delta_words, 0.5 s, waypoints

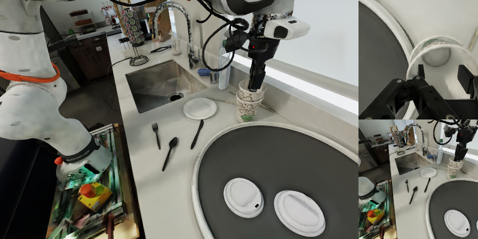R 205 302 434, -6 100 -5, 31 6 95, 50. Camera 435, -10 67 73, 99 15 0

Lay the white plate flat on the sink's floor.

R right 1 down 6 near 2 tipnear 2 tipright 1 close 14
